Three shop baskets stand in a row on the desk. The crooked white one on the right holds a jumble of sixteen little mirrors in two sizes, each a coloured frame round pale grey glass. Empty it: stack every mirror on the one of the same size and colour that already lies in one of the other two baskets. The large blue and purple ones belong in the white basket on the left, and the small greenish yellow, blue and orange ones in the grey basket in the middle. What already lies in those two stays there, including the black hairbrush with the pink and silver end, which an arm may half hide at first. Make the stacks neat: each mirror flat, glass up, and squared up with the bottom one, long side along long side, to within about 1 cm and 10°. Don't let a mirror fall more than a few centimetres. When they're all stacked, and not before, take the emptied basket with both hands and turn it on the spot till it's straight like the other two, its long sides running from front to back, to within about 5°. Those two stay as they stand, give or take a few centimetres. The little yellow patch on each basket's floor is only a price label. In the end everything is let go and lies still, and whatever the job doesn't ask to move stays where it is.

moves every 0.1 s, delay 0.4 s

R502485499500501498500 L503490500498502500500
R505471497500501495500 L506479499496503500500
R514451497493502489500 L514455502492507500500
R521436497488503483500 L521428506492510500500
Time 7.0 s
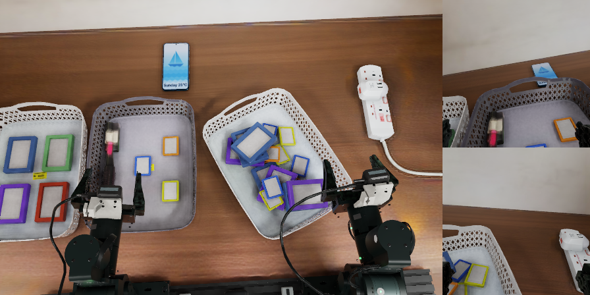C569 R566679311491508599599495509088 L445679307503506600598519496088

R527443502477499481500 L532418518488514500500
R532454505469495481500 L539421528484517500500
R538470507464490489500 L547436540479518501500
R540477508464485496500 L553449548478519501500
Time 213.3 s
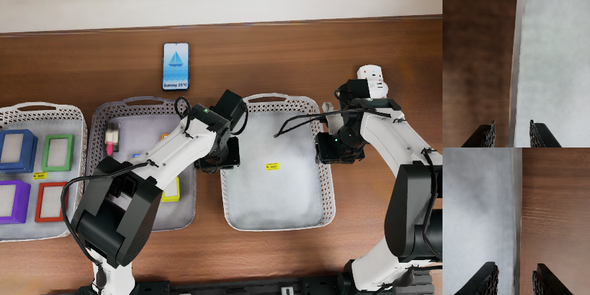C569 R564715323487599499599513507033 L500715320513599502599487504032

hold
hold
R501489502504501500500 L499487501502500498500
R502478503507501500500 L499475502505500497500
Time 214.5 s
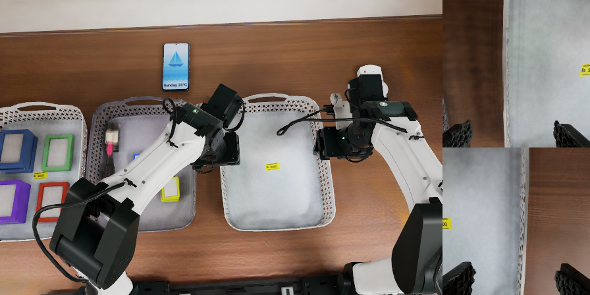C569 R564701324487598515599512507060 L500701320519598511598481501060

R503487507 L494496499
R503492507500499501500 L495500499498499500500
R503495506 L496500499
R503496506 L496499500
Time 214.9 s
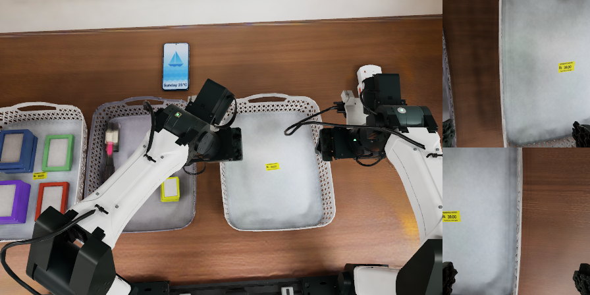C569 R565692322487597520599512507085 L499690320525595520597475499085

R503497506 L497499501
R503497505 L497499501
R502497505 L497499500
R501498504 L497499500
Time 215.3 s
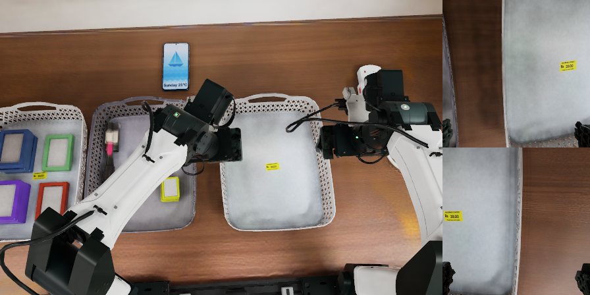C569 R566691322487597520599512507087 L498690320524595519597476500087

R500499502 L498498501
L500498501
L501498501
L501498501
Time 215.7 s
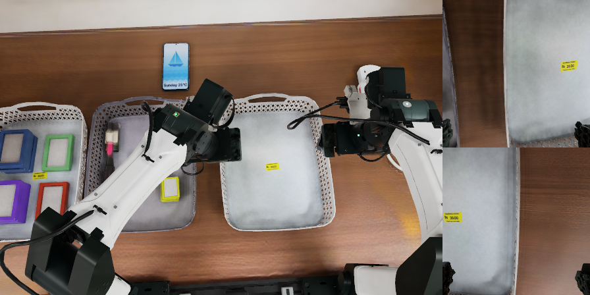C569 R566690323487597520599512507087 L498691320524595519597476500087

L501498501
L501498501
L501498501
L501498502
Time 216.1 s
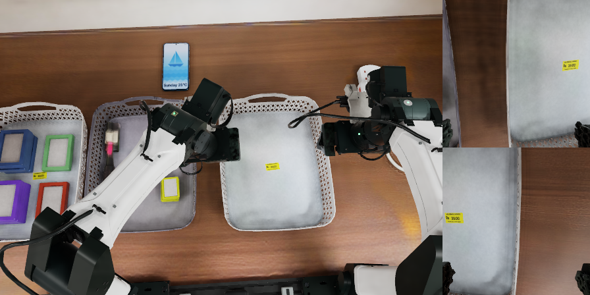C569 R566690323486597520599513508087 L497691319524595518597475501087

L501498502
L501498502
L501498502
L501498501
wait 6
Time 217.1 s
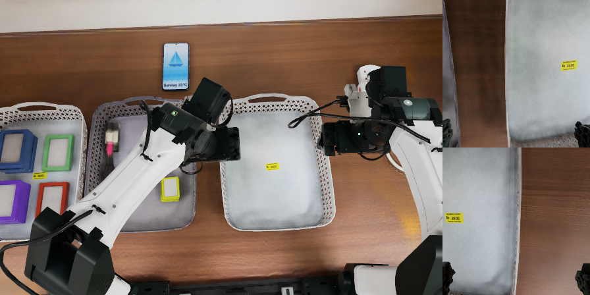C569 R566690323486597520599513508087 L497690320524595518597475501087

hold
hold
hold
hold
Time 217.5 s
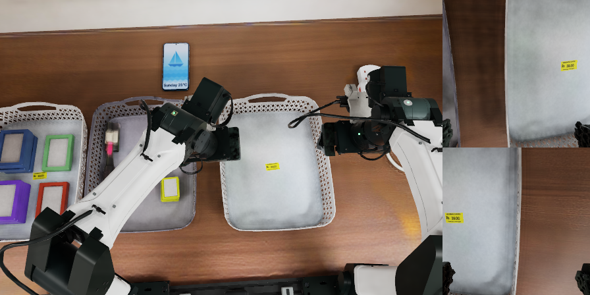C569 R566690323486597520599513508087 L497690320524595518597475501087

hold
hold
hold
